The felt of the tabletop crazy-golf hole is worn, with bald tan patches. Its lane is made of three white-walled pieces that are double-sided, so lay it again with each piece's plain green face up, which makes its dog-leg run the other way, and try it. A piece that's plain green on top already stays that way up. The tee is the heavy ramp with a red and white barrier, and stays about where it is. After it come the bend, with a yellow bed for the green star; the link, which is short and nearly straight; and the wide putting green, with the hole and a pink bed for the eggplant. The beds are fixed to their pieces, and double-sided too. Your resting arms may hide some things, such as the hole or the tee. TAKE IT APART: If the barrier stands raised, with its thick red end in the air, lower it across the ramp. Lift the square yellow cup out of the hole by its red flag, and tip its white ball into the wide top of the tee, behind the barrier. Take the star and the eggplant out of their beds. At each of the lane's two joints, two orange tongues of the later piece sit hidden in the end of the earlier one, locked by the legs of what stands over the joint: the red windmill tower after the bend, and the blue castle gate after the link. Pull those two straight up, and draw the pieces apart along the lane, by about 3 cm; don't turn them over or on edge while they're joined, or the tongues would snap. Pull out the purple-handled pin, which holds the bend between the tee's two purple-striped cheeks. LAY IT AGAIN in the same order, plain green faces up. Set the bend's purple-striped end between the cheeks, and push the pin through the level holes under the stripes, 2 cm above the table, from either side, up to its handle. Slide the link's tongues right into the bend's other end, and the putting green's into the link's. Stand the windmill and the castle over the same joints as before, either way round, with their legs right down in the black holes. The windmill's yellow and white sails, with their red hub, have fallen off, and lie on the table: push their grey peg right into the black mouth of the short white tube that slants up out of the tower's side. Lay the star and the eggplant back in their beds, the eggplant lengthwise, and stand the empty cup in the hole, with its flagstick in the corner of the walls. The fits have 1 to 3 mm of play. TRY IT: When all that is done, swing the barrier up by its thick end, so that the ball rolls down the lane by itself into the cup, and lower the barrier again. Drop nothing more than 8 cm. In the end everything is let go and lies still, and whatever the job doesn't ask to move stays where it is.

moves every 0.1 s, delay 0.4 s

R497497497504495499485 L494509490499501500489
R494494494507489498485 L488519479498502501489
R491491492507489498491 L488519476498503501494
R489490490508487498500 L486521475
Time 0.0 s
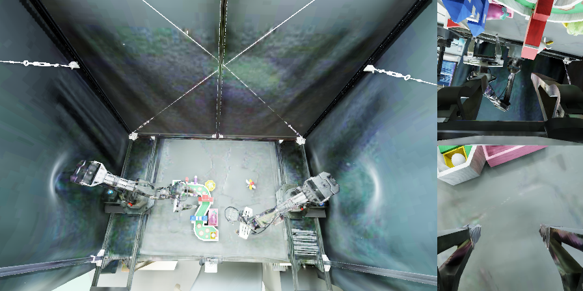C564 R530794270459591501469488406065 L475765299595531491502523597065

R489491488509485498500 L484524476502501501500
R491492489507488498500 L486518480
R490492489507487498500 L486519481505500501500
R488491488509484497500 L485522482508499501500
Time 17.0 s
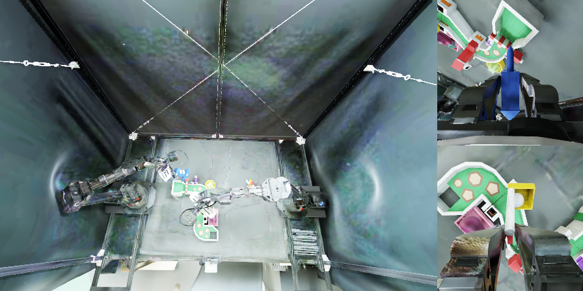C564 R481773286480596482572502431006 L446765333553585497451533580024

R491496510492511503495 L491495526495492508490
R490495514491513503495 L489495529495491508490
R488496514489515504495 L488496532494489510490
R485496517488518505495 L484498537493487513490
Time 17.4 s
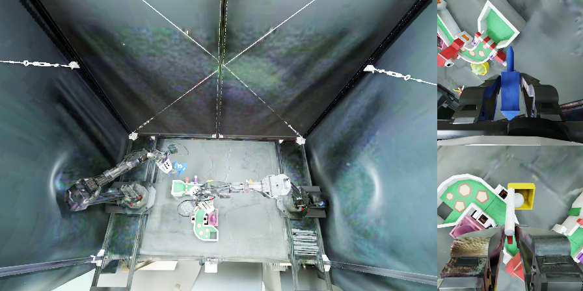C564 R477772290473593476561497421006 L441765342541591495438531572024

R484495520487519505495 L484499538492486514490
R484494519487519505495 L484500537492486513490
R485494519487519505495 L484501536493486513490
R485494519488519505495 L485503535493486513490
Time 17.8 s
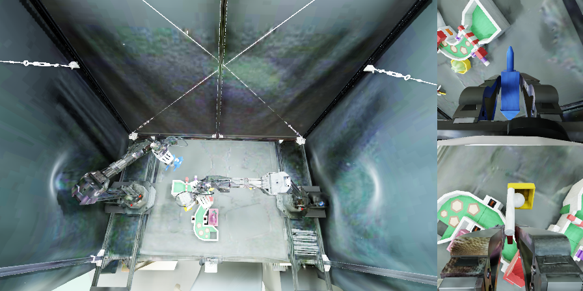C564 R473772296465589471548491413006 L436765352528596492426527561024

R485493518488518505495 L485505535493485513490
R485494519487518505495 L485508534492485512490
R485494519487519506495 L485511534492485512490
R486495519489518505495 L488519529494487511490
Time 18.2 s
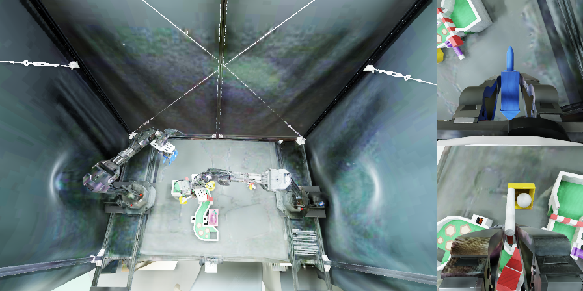C564 R468771303453583468528480406006 L430768365512598484412518544024

R488497516490516504495 L490524525496489509490
R490497513491513503495 L493523520497491507490
R491498512492512503495 L496520514499494503490
R492499512493511503495 L498516508500497501490
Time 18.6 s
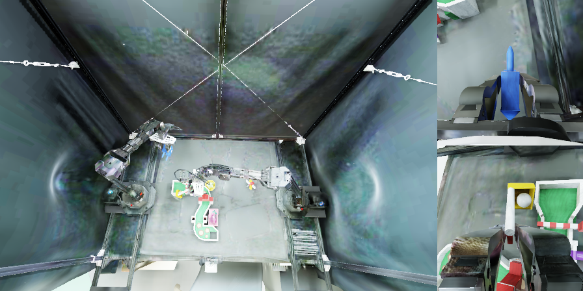C564 R462769310442575469509468406006 L425774375500597474403506525024

R493502511493510503495 L499513505
R494501509494509502495 L499511502
R496501507496506501495 L499507501
R496502506496506501495
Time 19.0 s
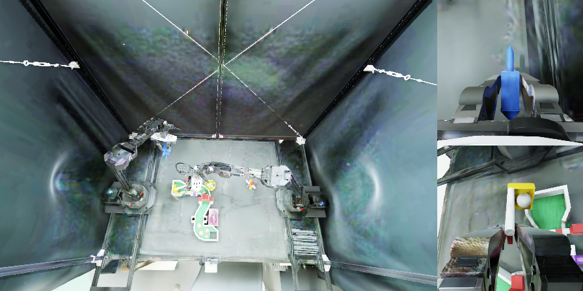C564 R459768314434570472496459409006 L422784381494595469401499516024

R495502508495507501495 L499498500
R495503509495508502495 L499497500
R495504509495507501495 L499496500
R495504508495507501495 L499495500
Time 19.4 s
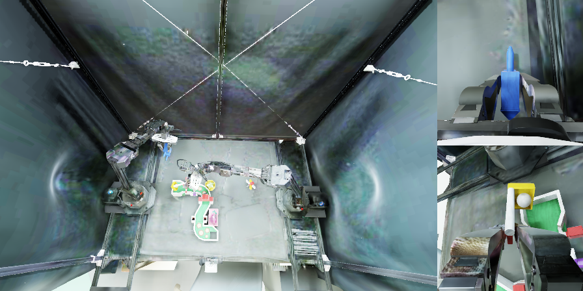C564 R457767317430566474489454412006 L422788382494595469401499515024

R496504507496506501495 L499496500
R497506505497504500495 L499496500
R499508503498503499495 L499496500
R500508503 L500495500
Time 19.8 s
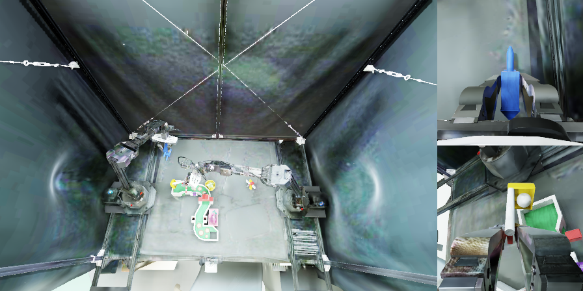C564 R455766319426563476484450415006 L422789382494595469401499515024

R500509503 L500496500
R500509501 L500495500
R501509501 L500496500
R501509501 L501495501
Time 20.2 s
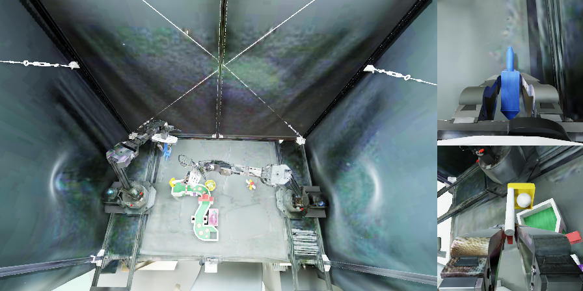C564 R454765320424562478482447417006 L422789382494595469401499515024

R500508502 L500496500
R500507501 L500496500
R500508501 L500496500
R500507501 L500496500
R500508501 L501495501
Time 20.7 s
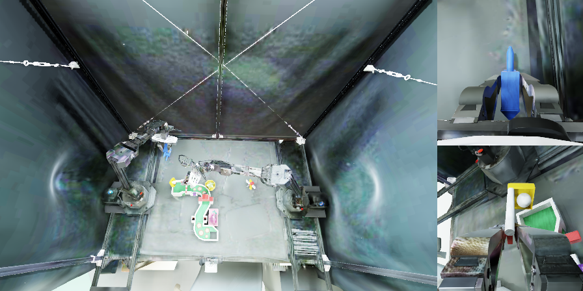C564 R454766320424562478481447417006 L422789382494595469401499515024

R500508501 L500495501
R500508501 L500496500
R500507501 L500495501
R500508502 L500496501
R500507501 L500496500
R500508501 L500496500
R500505501 L501495501
R500505501 L500495501
R500505500 L500496501
R500505502 L500495501
R500505501 L501495501
R500505501 L500496500
R500505501 L500496501
R500505500 L500499500
R500505502 L501502501
R500505502 L501504500
R500505500 L501506500
R500505500 L501508500499501500490
R500505502 L500509500
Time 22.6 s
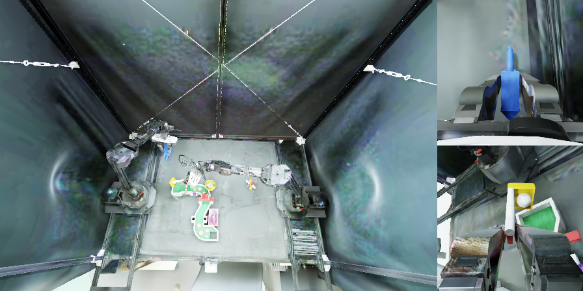C564 R454766321424562478481447417006 L422789382494595469401499515024

R500505501 L500500500500500500490
R500505501 L500500500
R500505501 L500500500
R501506500 L500499500
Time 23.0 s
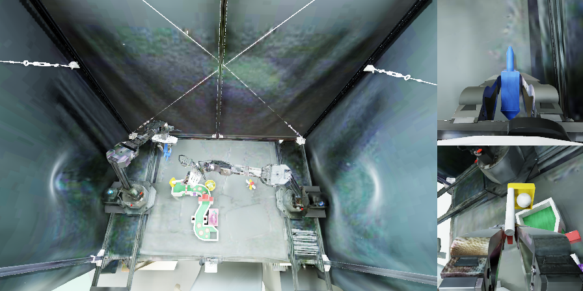C564 R454766321424562478481447417006 L422790382495595470401499515024

R500505501 L500498501
R500504501 L500497501
R500504500 L500498500
R500504500 L501498501
R500504500 L501498501
R500504500 L501498501
R497508497499499503495 L501498502
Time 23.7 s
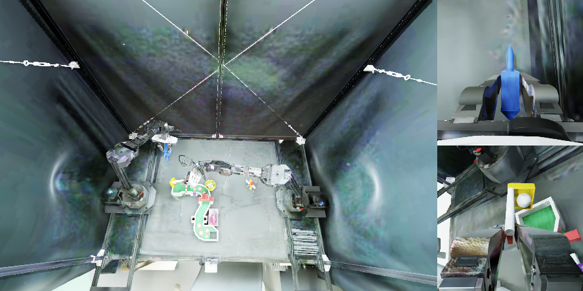C564 R454766321425562478481447417006 L422790382495595470401499515024

R494508492498497507495 L501498501
R496507494498498509495 L501498502
R499506496497499509495 L501498502
R501505499496501509495 L501498502
R502502502495501508495 L501498502
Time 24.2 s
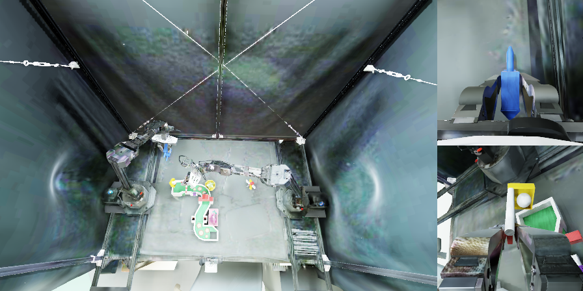C564 R454767320423560477483446417006 L422790382494595469401499515024

R503499502496501509495 L501498502
R503497502496501509495 L501498502
R503496501496502509495 L501498502
R502494500496501510495 L501498502
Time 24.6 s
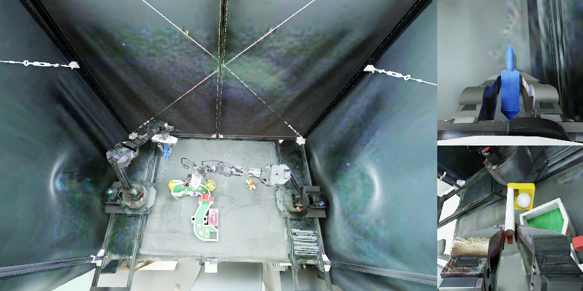C564 R453771318418551474490443418006 L422790382494595469401499515024

R502494500496501510495 L501498501
R502494501496501510495 L501498502
R503497500495500510495 L501498501
R503499500495500511495 L501498502
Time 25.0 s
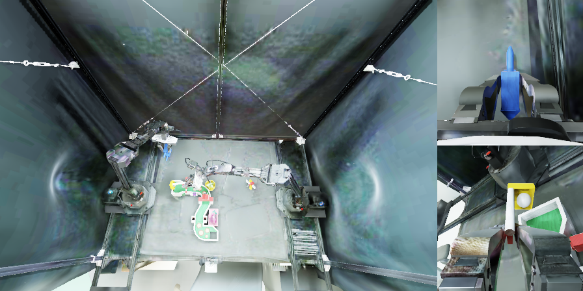C564 R454774319413542473495440420006 L422790382494595469401499515024

R503503499495500512495 L501498502
R503507499494500512495 L501498502
R503508500494500512495 L501499502
R503507501494500512495
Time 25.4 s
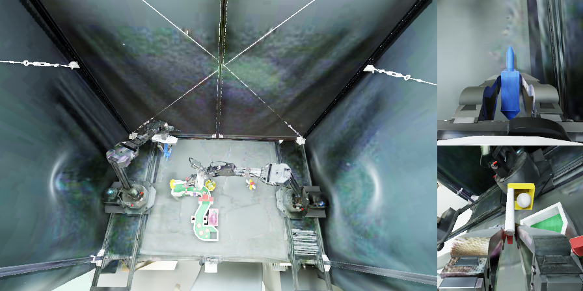C564 R455773320409531473502438422006 L422790382494595469401499515024

R503506501495500510495
R503505500496500510495
R502506499496500510495
R502507499497500510495
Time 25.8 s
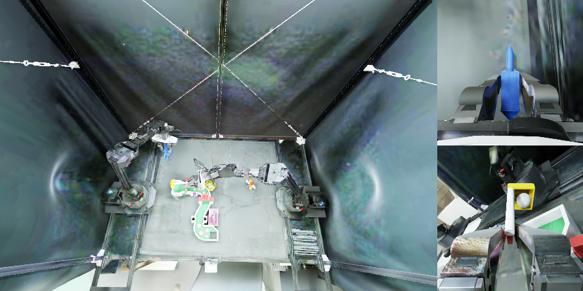C564 R456775320405516472511435425006 L422790382495595469401499515024

R502503499498499507495
R502501498499499504495
hold
hold
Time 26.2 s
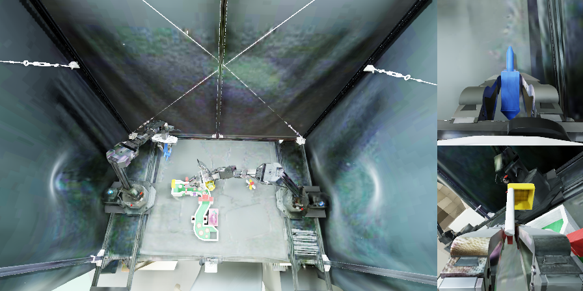C564 R456777320404504472518434427006 L422790382495595470401499515024

hold
hold
hold
hold
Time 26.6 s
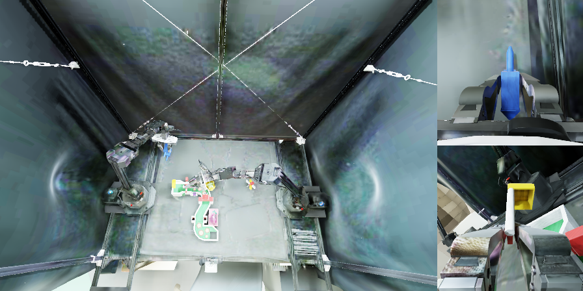C564 R456778320404500472520433428006 L422790382495595470401499515024

hold
hold
hold
R500494499 L500499500500500500527
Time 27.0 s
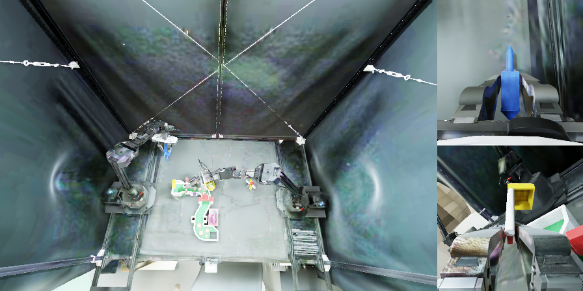C564 R456778320404500472521434428006 L422790382495595470401499515024

R501487499 L501498501500500500527
R503476502499499499495 L500499501500500500523
R505464505 L501500500500500500506
R517468512497496499495
R528477517495493497495
R529486517496492497495
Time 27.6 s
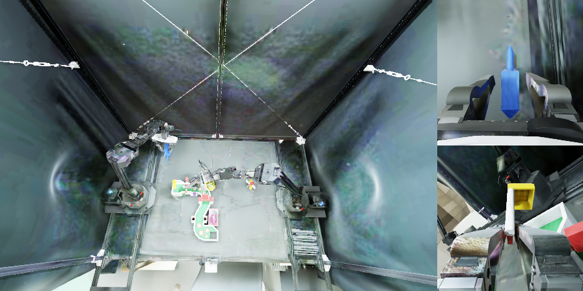C564 R457778320404501472520433429006 L422789382495595470401499515047

R532489518496492496495
R535490513495491495495
R532492512496492494495
R532493514496492493495 L500494502
